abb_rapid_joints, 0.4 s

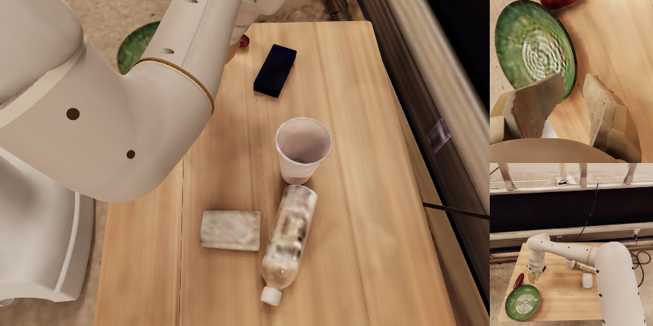R joints 4 60 71 67 -31 80 1, 503 191 99, -40 24 -88, 76 -46 -47, 52. Camera 535 -360 685, 4 45 -89, 100 -8 0
MoveAbsJ [3.9,59.8,71.1,67.0,-30.9,79.8,1.1], vmax, fine, tool0;
g_MoveTo 51.7;

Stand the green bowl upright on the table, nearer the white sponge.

MoveAbsJ [3.7,60.2,71.2,67.9,-31.5,78.8,1.6], vmax, fine, tool0;
g_MoveTo 50.8;
